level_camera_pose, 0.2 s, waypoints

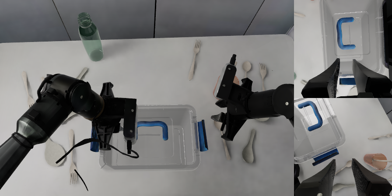R 192 626 236, -38 89 24, 42 -7 91, 35. L -73 625 204, 32 95 5, 3 5 -100, 25. Camera 834, 0 92 40, 100 0 0
R548656309462589524542493591035 L482656301532595505503505400025

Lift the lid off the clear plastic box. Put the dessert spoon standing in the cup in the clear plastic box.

R552659315466589531560495579036 L493658303528596506504505400025
